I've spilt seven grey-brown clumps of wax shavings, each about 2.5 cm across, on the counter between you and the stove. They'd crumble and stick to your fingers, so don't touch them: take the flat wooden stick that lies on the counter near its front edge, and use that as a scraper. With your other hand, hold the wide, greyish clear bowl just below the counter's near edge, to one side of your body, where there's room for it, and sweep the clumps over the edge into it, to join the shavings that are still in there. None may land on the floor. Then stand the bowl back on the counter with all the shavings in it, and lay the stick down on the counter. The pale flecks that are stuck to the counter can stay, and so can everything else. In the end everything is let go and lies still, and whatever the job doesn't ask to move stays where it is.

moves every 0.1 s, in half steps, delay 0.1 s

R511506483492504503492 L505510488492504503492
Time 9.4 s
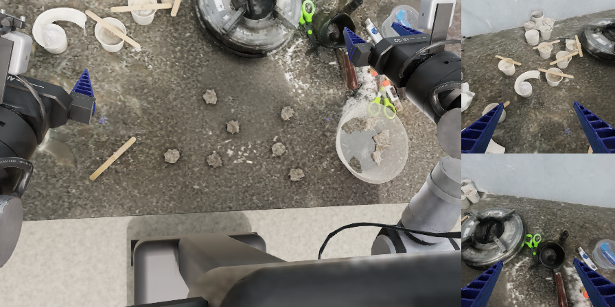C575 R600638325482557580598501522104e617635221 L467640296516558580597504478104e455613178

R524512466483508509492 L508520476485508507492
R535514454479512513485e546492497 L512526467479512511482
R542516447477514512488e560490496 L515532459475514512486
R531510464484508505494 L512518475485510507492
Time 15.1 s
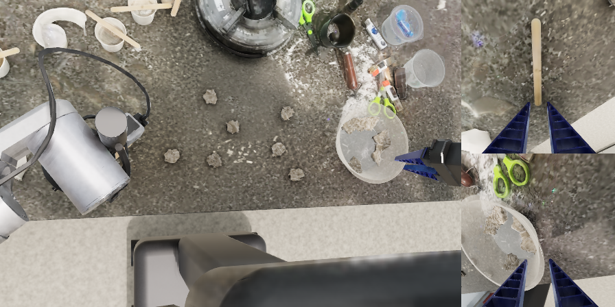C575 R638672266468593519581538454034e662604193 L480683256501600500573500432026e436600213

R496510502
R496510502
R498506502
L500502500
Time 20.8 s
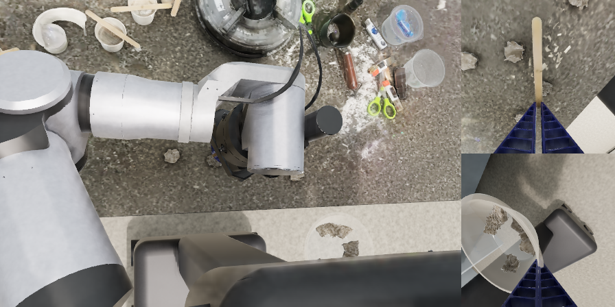C575 R625698201474593526566537434003e615589148 L537673268500600499548499412009e476601266

R464522522502506500499e508502503 L532502536502506500492e534464530
R466506528e524492500 L523504544502508502492
R460498533500500500499 L533508550500512500492
R464496534 L525504542502506500492
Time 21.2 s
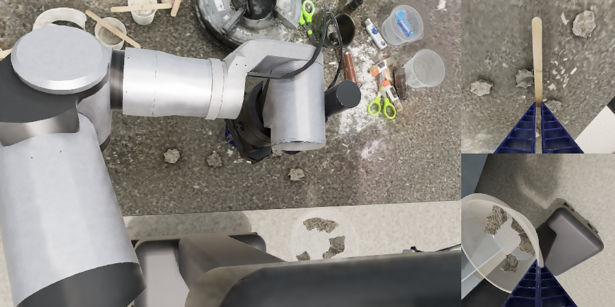C575 R618702205476593526563536431003e615590148 L544674277500600500542500409009e483596270

R468496532502502502499e516500501 L524504538500506500492
R468498530e524498502 L525504542498508500492
R466496532 L525504542500506500492
R481496521 L516502523
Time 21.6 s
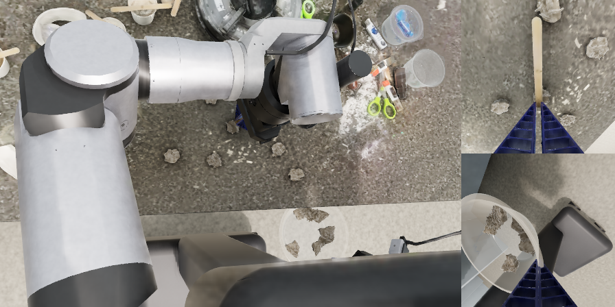C575 R612702211476593527562536430003e616591149 L548675285499600500537500407009e490595272

R483496517502502502499e518498501 L513502517500502500492
R483498517e524496502 L515502521500504500492
R483496519 L515500521500504498492
R487496517 L513500515
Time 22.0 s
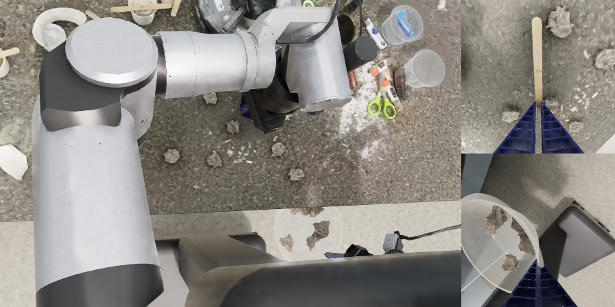C575 R608702214476593528561537430003e618592149 L551676290499600500534500406009e494595273

R487498511 L511500513500502500492
R489498509e520496501 L511500509
R491498509500502500499e528494502 L509500509500502500492
R491496509 L508500507
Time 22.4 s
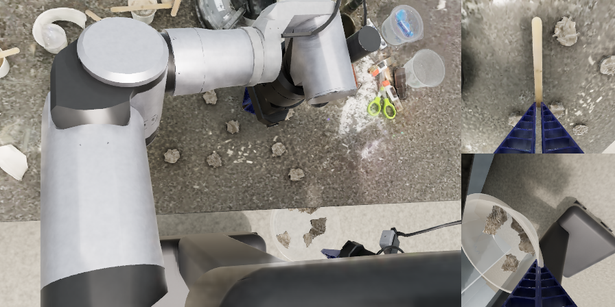C575 R607702216476593528560537429003e619593150 L552676293499600500533500406009e496594273

R489496511 L510500507500504498492
R493498510 L510500507
R493498508e514498503 L508500505
R496498504e516496501 L506500500
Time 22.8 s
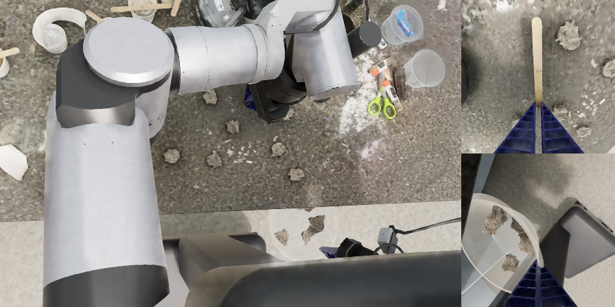C575 R605701217476593528560536429003e620593150 L553677295499600500532501405009e497594273

R498496504 L504498498
R500498504 L504498498
R500498504 L504498498
L504498498
L504500498
hold
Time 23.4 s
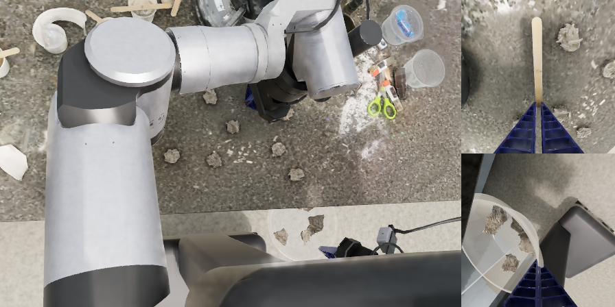C575 R605701217476593528560537429003e622593150 L554676295500600500532500405009e497594273

hold
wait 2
L500514500
L498528500
L496536500
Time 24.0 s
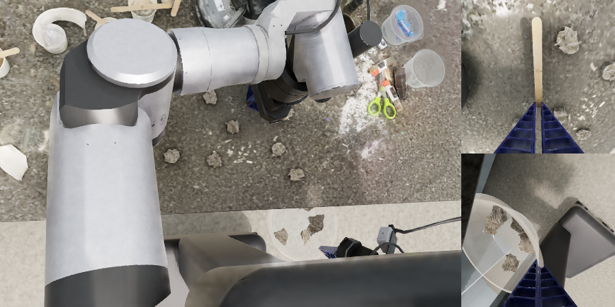C575 R605701217476593528560537429003e622593150 L554678295500600500531500405009e498595273

L496536500
L506522474
L513508449
L523502433
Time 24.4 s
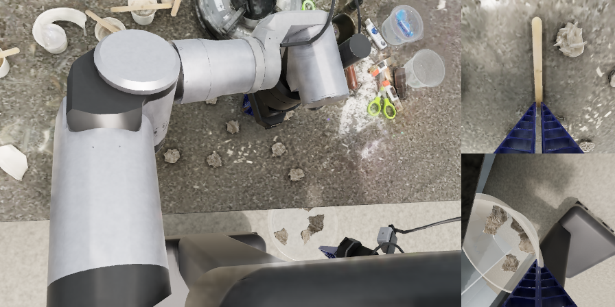C575 R605701217476593528560537429003e622593150 L555683291500600500532500405009e498598271

L521502431
L513502457
L513502457
L516502443
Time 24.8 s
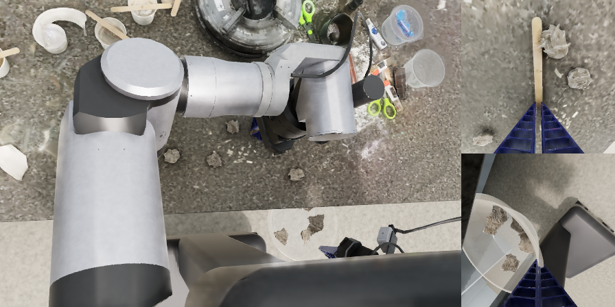C575 R605701217476593528560537429003e622593150 L559683280500600500532500405009e499600270

L515502453
L513502457496502500492
L516502443
L513502455
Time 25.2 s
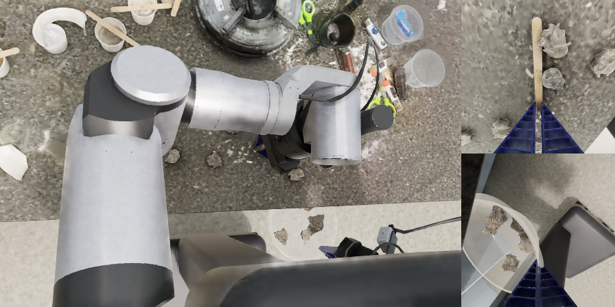C575 R605701217476593528560537429003e622593150 L562683270500600499532499405009e501602269

L513500455488502497492
L516500443480498495492e504504496
L515500457486500495492e504500500
L511500463488500497492
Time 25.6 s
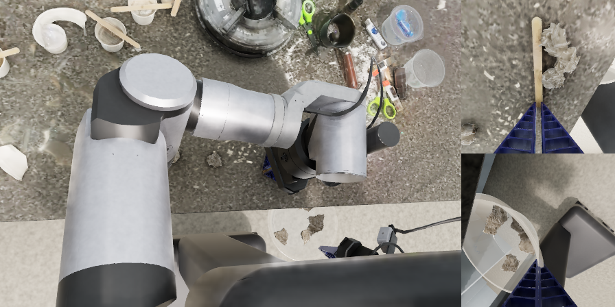C575 R605701217476593528560537429003e622593150 L566683259503599490532490406009e503604268

L518500445482500495492
L520500441480500493492
L518500447482500495492
L515500455486498495492
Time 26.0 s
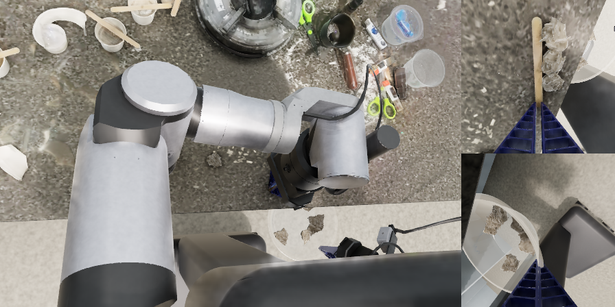C575 R605701217476593528560537429003e622593150 L569683249506597478531477408009e503606267

L513500459488496495492
L511500463492490497492
L511500463496486500492
L513500463496490498492
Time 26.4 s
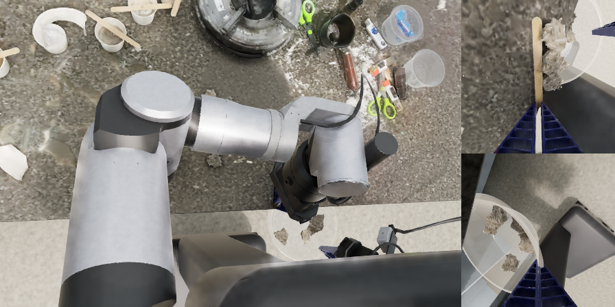C575 R605701217476593528560537429003e622593150 L572683241510595472536470411009e503609265

L512500465494496496492e502502498
L512502467492498495492e502502498
L510502467490500497492
L505474478494498498492
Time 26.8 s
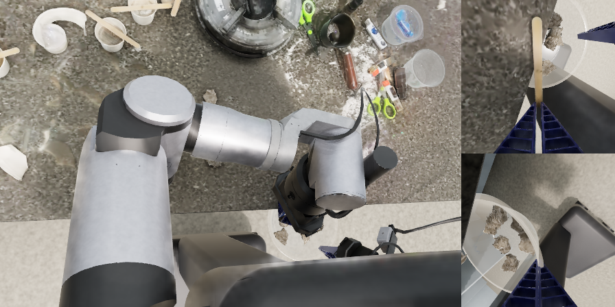C575 R605701217476593528560537429003e622593150 L574683234514594468538465414009e503610264

L498448494
L469454512504488504492
L443472520505476508492
L449486517504482506492
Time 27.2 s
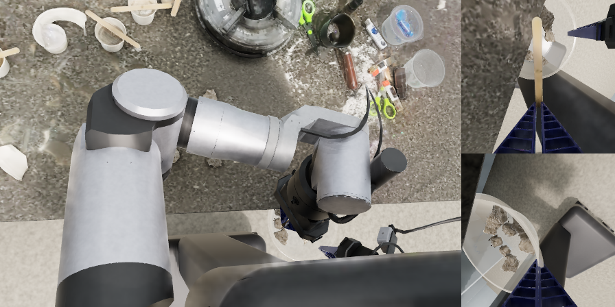C575 R605701217476593528560537429003e622593150 L571675233514594468545465418009e500608265

L451490513504482504492
L439492516508474507492
L445494514506478506492
L445494512504480506492
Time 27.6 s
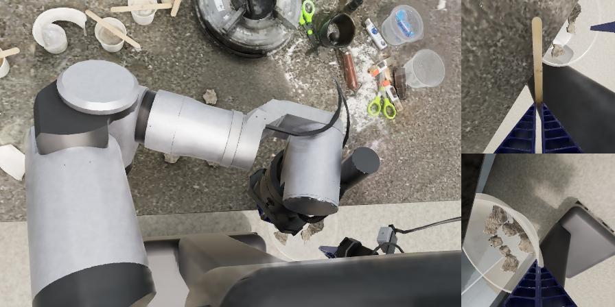C575 R605701217476593528560537429003e622593150 L559673237515596474559471425009e488606266

L437496520505474508492
L445496516506478506492
L447498514506480506492
L437500518507474509492
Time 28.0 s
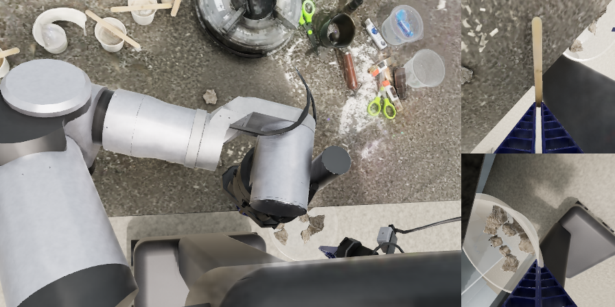C575 R605701217476593528560537429003e622593150 L548672240513597480572476435009e477604264

L445500514506478506492
L445500512506480506492
L437502518505474508492
L445504514503478508492
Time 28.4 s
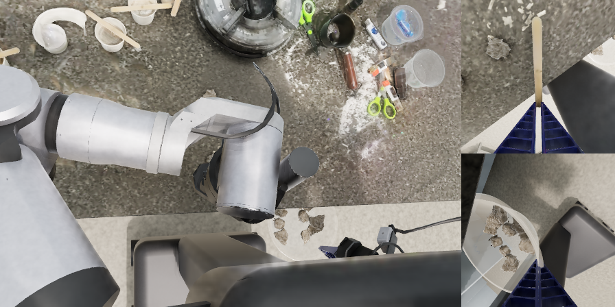C575 R605701217476593528560537429003e622593150 L536672244511598486584483448009e466602260

L447506514506478506492
L437508518507474509492
L445506512506478506492
L447508512504478506492
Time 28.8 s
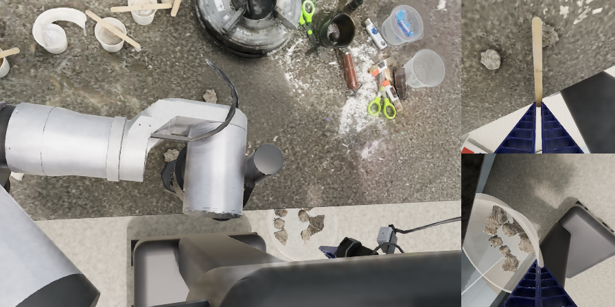C575 R605701217476593528560537429003e622593150 L524673247507599492592490462009e456598255

L443510514506476506492
L447508514506478506492
L472504506502488504492
L475504508502490504492
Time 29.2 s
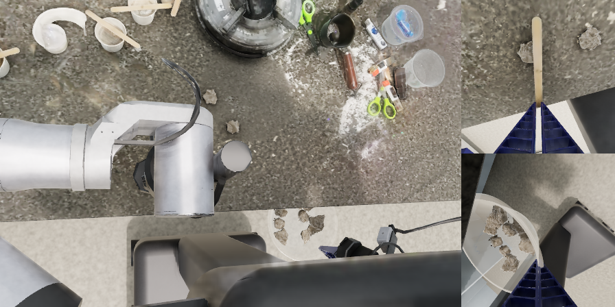C575 R605701217476593528560537429003e622593150 L514675250504600496597495476009e448595249

L471506508504488504492
L471506508504488504492
L478504505502492502492
L482502505502494502492
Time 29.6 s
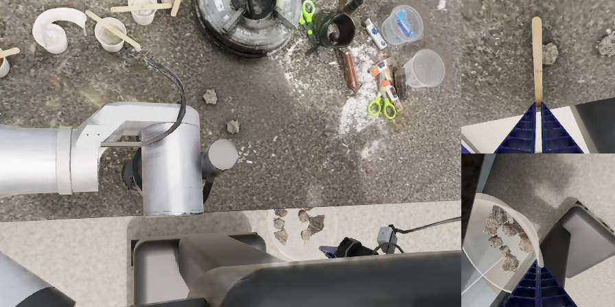C575 R605701217476593528560537429003e622593150 L509676251502600498599498483009e446593247

L484502505502494502492
L488502503
L488502503500496502492
L490502503502494502492
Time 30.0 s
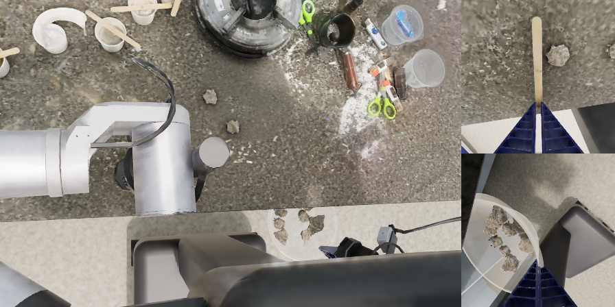C575 R605701217476593528560537429003e622593150 L506676252501600498599499486009e444592245

L488502503
L488502501500496502492
L494500502
hold
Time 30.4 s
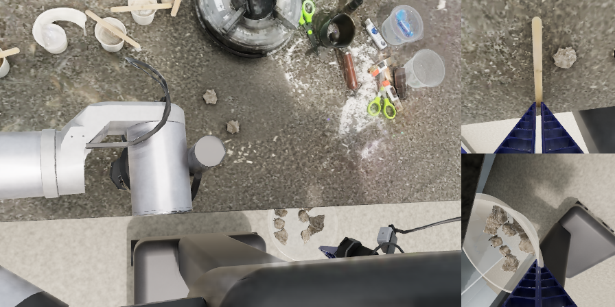C575 R605701217476593528560537429003e622593150 L504676253500600499599500489009e443591245

hold
hold
L498516500
L498530500
L498536496
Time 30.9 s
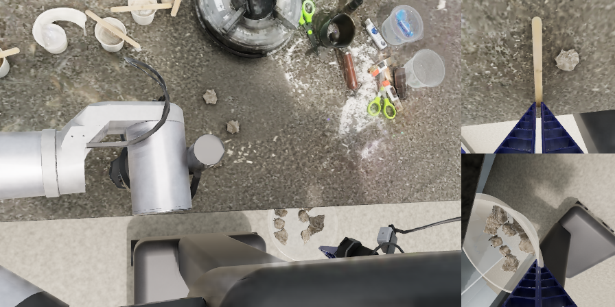C575 R605701217476593528560537429003e622593150 L504678253500600499599500490009e443592244

L498536498
L528522494
L557506490
L573500493
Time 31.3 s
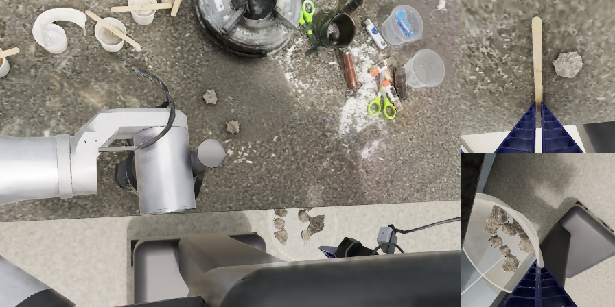C575 R605701217476593528560537429003e622593150 L508683252499600499600500490009e447597245

L571500495e558550526
L548500495e541532517
L550500495502500496492
L561502494500500494492
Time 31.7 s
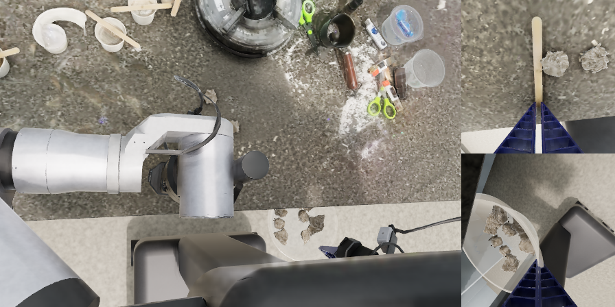C575 R605701217476593528560537429003e622593150 L521683251500600499600500490009e457606250

L551502493498502494492
L548500495499500488492
L563500492499500478492
L550500495499500482492
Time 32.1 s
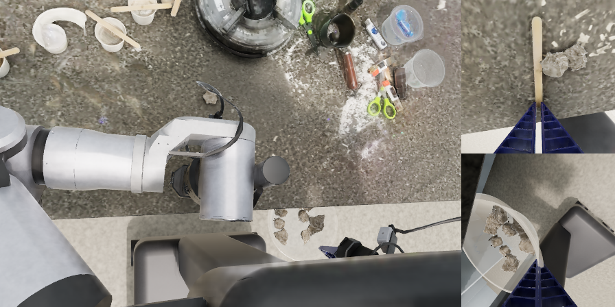C575 R605701217476593528560537429003e622593150 L532683250508600499599492490009e463609252

L549500493497500484492
L565500492497500480492
L551500493499502484492
L544500497499516492492
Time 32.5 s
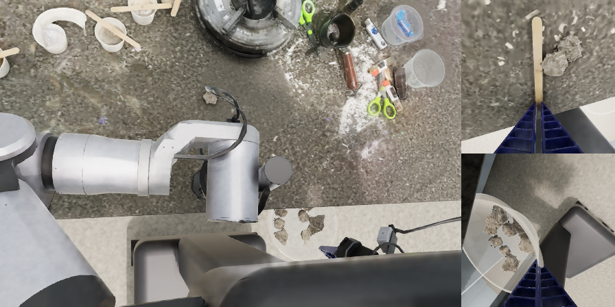C575 R605701217476593528560537429003e622593150 L544683248522598497597478490009e466612251

L554500496498528496492
L563500494500534498492
L557502492500538500492
L549502489500538500492
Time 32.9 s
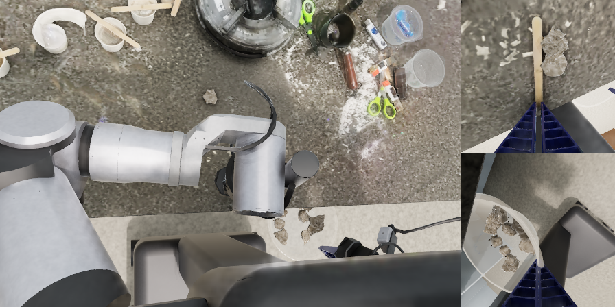C575 R605701217476593528560537429003e622593150 L556683247524597491592475470009e475614256

L543502489502538500492e559504516
L539502483500538500492e559504512
L540500479500538500492
L538502478500538502492
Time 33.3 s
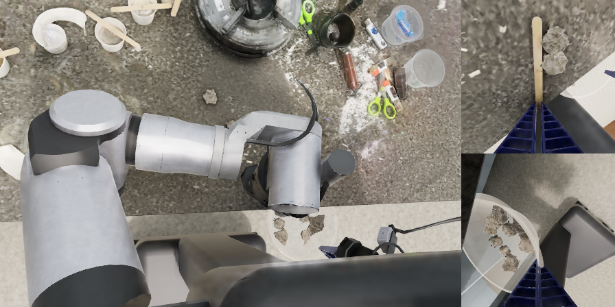C575 R605701217476593528560537429003e622593150 L565683244521597485579474445009e488614260

L536502476500538502492
L532502476500536500492
L530502472498534498492
L528502470494524496492
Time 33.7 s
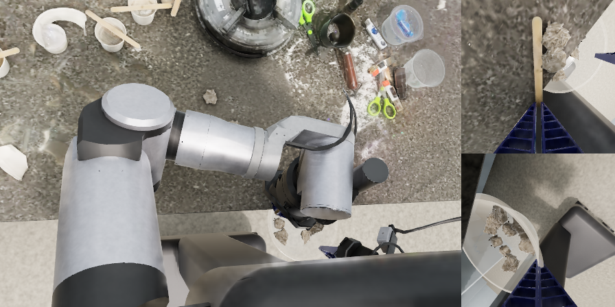C575 R605701217476593528560537429003e622593150 L572683238516597479561474425009e499613262

L524500470490514493492
L520500469490506493492
L522500467488500493492
L511474481492500495492
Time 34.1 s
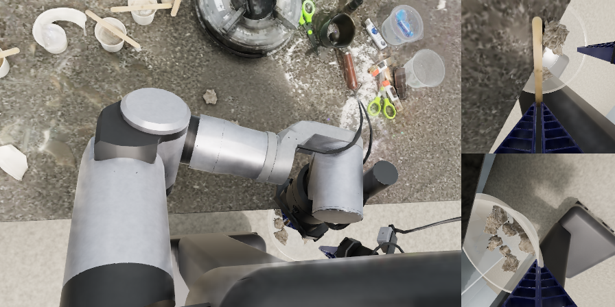C575 R605701217476593528560537429003e622593150 L578683232518594472552467422009e503613261

L500448496
L476456522504494502492e480470527
L455474541506486506492e460470525
L449484547508486507492
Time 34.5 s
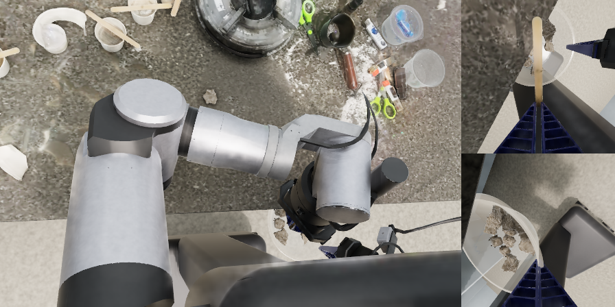C575 R605701217476593528560537429003e622593150 L575675233519594472556466424009e501610263

L453486543506486506492
L449490545506486506492
L447492547506484506492
L466496528504490504492
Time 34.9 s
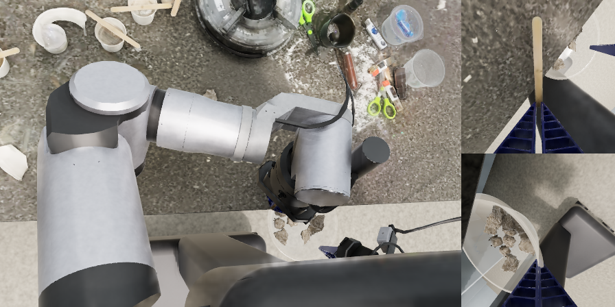C575 R605701217476593528560537429003e622593150 L564673243517596478565472430009e491606266

L466496528504492504492
L453496539506488506492
L445496548505484508492
L468498528504490504492
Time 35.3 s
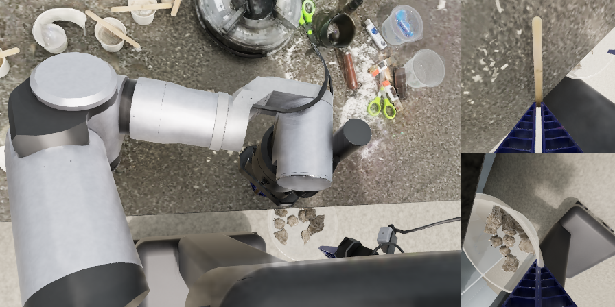C575 R605701217476593528560537429003e622593150 L556672251514597482572478435009e484604266

L466500528504490504492
L453502539506486506492
L445502548505482508492
L466500528504490504492
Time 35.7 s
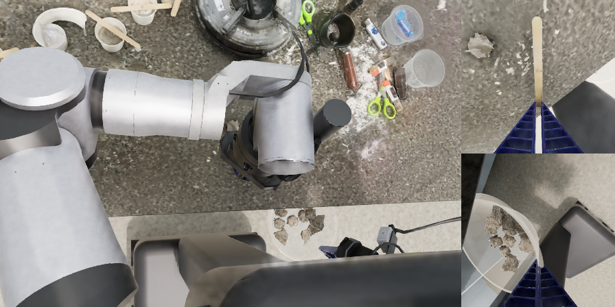C575 R605701217476593528560537429003e622593150 L547672258511598487579483441009e477601266

L466504530504490504492
L453506539506486506492
L442508550507484509492
L466504530504490504492
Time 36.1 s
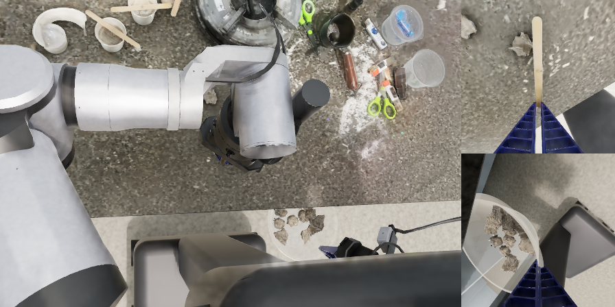C575 R605701217476593528560537429003e622593150 L538673266508599491584488448009e471599265

L466506530504490504492
L455510539506486506492
L447512547506484506492
L466506530504490504492
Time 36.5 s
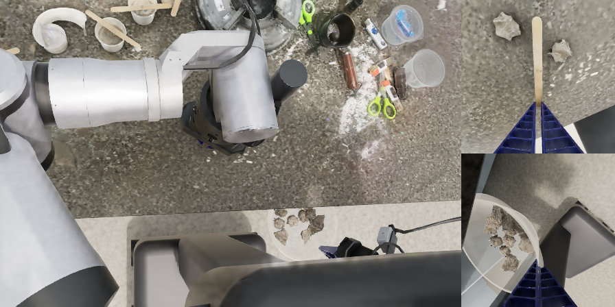C575 R605701217476593528560537429003e622593150 L530674273505600495589493455009e466597263

L470506524504492504492
L472506524504492504492
L472506524504492504492
L479504519502494502492
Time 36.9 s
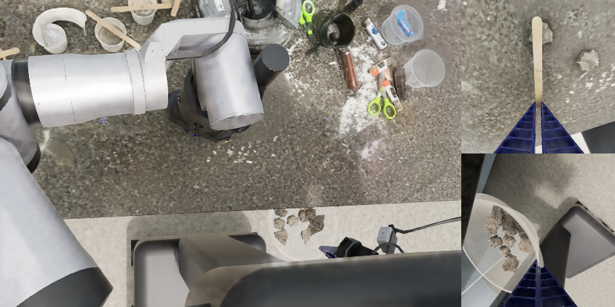C575 R605701217476593528560537429003e622593150 L524675278502600497592497461009e463595262

L481504517502494502492
L485504513
L487504509
L487502509502496502492
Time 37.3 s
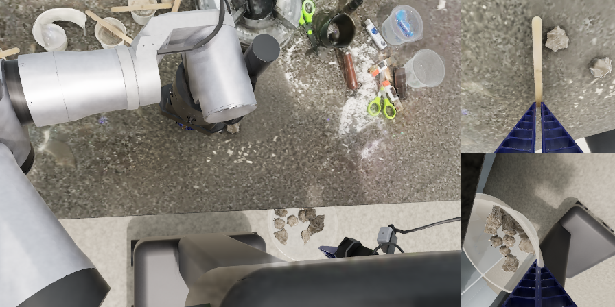C575 R605701217476593528560537429003e622593150 L521676281501600498593498463009e462595262

L489502507
L491502507
L489502509
L491502507502498502492
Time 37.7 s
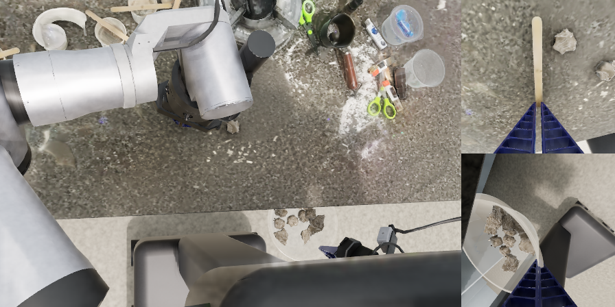C575 R605701217476593528560537429003e622593150 L519676283500600499594499465009e461594262

L494502504
hold
hold
hold
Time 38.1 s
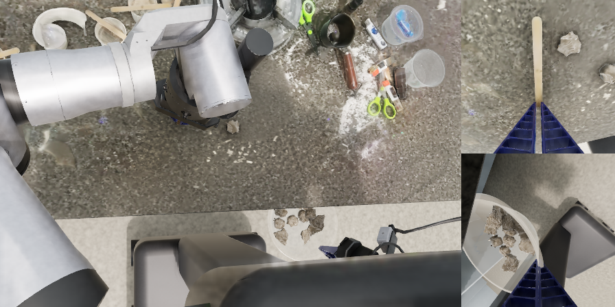C575 R605701217476593528560537429003e622593150 L518676283500600500594500466009e461594261

L498516500
L500530500
L500536496
L500536498
L517522493498510500492
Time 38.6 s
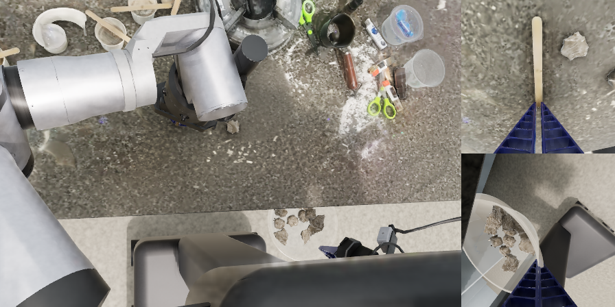C575 R605701217476593528560537429003e622593150 L518682284499600500594501466009e462597261

L533506486498520500492
L547500483500530498492
L554500478500536500492
L556500472500538500492
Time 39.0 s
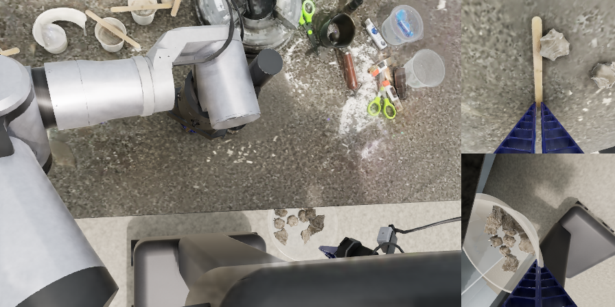C575 R605701217476593528560537429003e622593150 L525684281500600499587500451009e468599263

L554500470500538500492
L551500461500522500492e540522505
L555498454500508500492e540524501
L538500467
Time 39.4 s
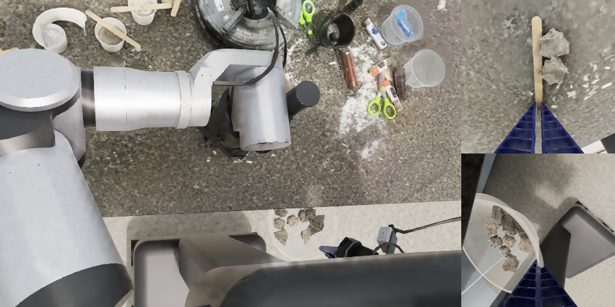C575 R605701217476593528560537429003e622593150 L538684272499600499576500435009e477602265

L536500468
L545500461
L538500467
L534500468
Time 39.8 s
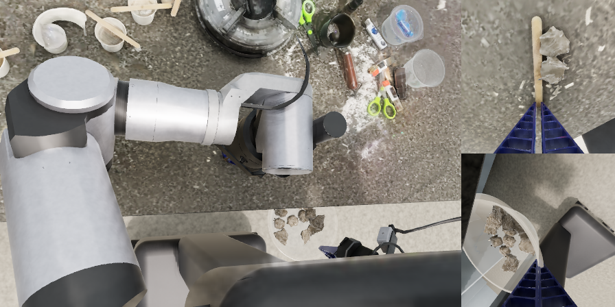C575 R605701217476593528560537429003e622593150 L545684266499600499575500434009e484605266

L545500459e544502507
L538500465e535494510
L534500468
L545500461500502500492
